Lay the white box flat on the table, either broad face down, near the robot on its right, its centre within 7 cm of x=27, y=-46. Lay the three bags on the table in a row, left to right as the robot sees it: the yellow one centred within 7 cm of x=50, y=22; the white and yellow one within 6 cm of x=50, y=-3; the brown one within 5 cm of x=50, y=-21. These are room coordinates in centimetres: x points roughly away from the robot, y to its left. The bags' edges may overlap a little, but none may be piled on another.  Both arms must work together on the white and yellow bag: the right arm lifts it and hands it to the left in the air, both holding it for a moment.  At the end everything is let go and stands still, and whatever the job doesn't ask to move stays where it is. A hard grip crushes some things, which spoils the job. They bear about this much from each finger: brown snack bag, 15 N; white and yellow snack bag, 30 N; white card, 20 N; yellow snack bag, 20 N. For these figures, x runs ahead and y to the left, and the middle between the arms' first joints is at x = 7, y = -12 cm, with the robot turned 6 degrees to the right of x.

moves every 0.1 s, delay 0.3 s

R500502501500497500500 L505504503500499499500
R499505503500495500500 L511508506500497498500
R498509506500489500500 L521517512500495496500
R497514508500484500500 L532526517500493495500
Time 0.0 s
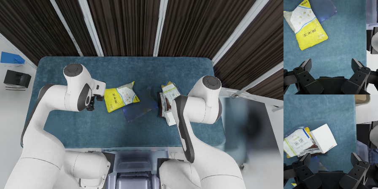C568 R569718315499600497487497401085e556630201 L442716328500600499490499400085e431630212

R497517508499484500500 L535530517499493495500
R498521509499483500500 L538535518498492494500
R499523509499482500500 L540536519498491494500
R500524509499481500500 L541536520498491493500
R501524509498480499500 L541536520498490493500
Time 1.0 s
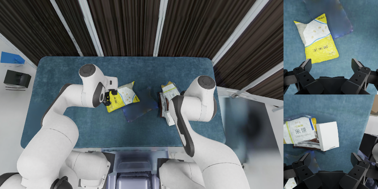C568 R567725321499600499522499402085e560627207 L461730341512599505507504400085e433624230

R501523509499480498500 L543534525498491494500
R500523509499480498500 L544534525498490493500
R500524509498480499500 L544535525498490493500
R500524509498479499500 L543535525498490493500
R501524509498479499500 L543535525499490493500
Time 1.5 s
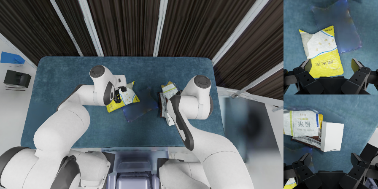C568 R565731325499600499544500410085e562625213 L474741349519598508518505402085e437622245

R501524510499480498500 L543535525499490493500
R501523510499480498500 L543536524499490493500
R500523510499480498500 L543536524499490493500
R500523510499480499500 L543536525499490493500
R500523510499479499500 L541540524499491494500
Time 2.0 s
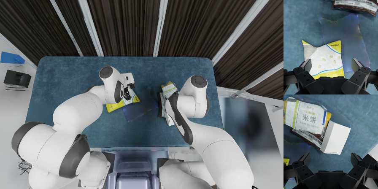C568 R564737328499600499564500423085e564624220 L487751358526596512529504404085e442624262

R501524511499478498500 L538543523499492495500
R501522510499480498500 L533541520499494496500
R501524512499478498500 L527546517499496497500
R500525513499476498500 L522550514499498497500
R501521511499480498500 L516541511
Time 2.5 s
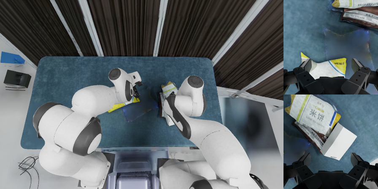C568 R563743331499600500581501441085e564623227 L500762366532594516540502408085e448629277

R501523513498479498500 L511536509
R501524515498477498500 L508529508
R500527517499473498500 L505519507
R500529518499472498500 L504512506
R499531518499472499500 L503508505
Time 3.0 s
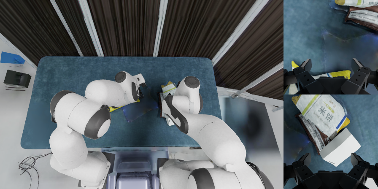C568 R562749334499600501593501463085e564622235 L506775369533593515543500410085e453636290

R499530518499473499500 L503506504
R499524514498480499500 L503506503
R498522512498485500500 L502506502
R498520510499488501500 L502507502
R497519509499489501500 L502506502
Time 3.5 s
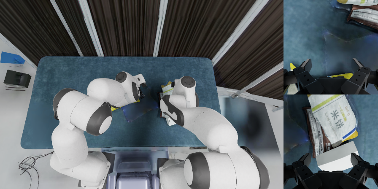C568 R561757339500600501600500496085e563623245 L506777370533593516543500410085e454638292

R498518508499491501500 L502506502
R498516506499493501500 L502505502
R498516506499495501500 L501505502
R499516505499496501500 L501505502
R499516505499497501500 L501505502
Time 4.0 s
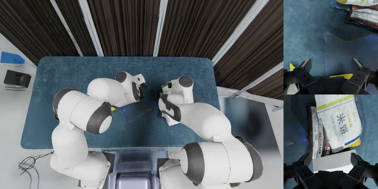C568 R560762341501600501599499511085e561624252 L507778370533593516542500409085e454639293

R499514504 L501505502
R499512504 L501505502
R499509504 L501505501
R498508504 L501504501
R498507504 L501503501
